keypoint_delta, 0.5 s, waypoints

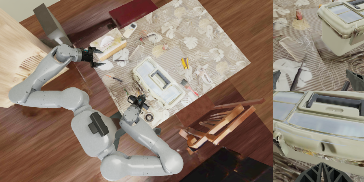R 53 1008 161, 42 63 65, 84 0 -55, 0. L -233 965 411, 79 59 16, 21 -2 -98, 78. Camera 1213, 0 98 19, 100 0 0

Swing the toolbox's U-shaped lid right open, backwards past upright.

R503517503505491507505491507
